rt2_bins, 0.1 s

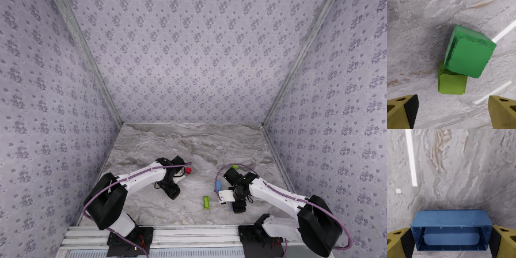R 139 -205 29, -1 1 -100, 100 5 -1, 63. L 191 142 52, -2 2 -100, -70 -71 0, 63. Camera -119 37 875, 68 -3 -73, -2 -100 3

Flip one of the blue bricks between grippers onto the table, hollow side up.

0 128 128 128 129 129 128 112 128 128 126 128 128 127 82
